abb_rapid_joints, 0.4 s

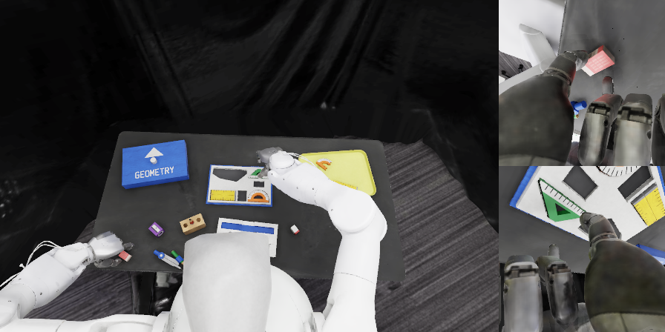R joints 93 -20 -37 64 -62 -1 -17, 582 -82 70, -1 15 -99, -100 6 2, 49, tips -50 -68 201, -48 -126 200, -22 -77 99, -3 -78 93, 16 -85 82. L joints -14 -102 52 95 -121 -31 23, 258 437 25, 0 0 -100, 86 -51 0, 34, tips -49 71 198, -50 115 197, -28 75 100, -8 77 94, 9 86 86. Camera 78 -28 1154, 43 -1 -90, -1 -100 0
T_ROB_R: MoveAbsJ [93.4,-19.9,-36.6,64.0,-61.9,-1.2,-17.3], vmax, fine, tool0;
T_ROB_R: g_MoveTo 49.4;
T_ROB_R: Set_thumb [-50.2,-67.6,200.9];
T_ROB_R: Set_index [-48.2,-126.4,200.3];
T_ROB_R: Set_middle [-22.3,-77.1,98.7];
T_ROB_R: Set_ring [-2.7,-78.1,93.0];
T_ROB_R: Set_little [15.9,-85.0,82.5];
T_ROB_L: MoveAbsJ [-13.7,-102.2,52.2,95.4,-120.9,-31.4,23.2], vmax, fine, tool0;
T_ROB_L: g_MoveTo 34.4;
T_ROB_L: Set_thumb [-49.5,71.2,198.0];
T_ROB_L: Set_index [-50.4,114.5,197.3];
T_ROB_L: Set_middle [-27.6,74.9,99.9];
T_ROB_L: Set_ring [-7.9,76.9,94.0];
T_ROB_L: Set_little [9.4,85.9,86.2];

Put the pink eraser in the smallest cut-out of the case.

T_ROB_R: g_MoveTo 52.3;
T_ROB_R: Set_thumb [-50.1,-67.9,200.8];
T_ROB_R: Set_index [-48.1,-125.9,200.3];
T_ROB_R: Set_middle [-22.3,-77.2,98.6];
T_ROB_L: MoveAbsJ [-14.0,-100.8,52.8,94.6,-122.0,-31.0,23.3], vmax, fine, tool0;
T_ROB_L: g_MoveTo 33.3;
T_ROB_L: Set_ring [-7.8,76.8,94.2];
T_ROB_L: Set_little [9.4,86.0,86.1];
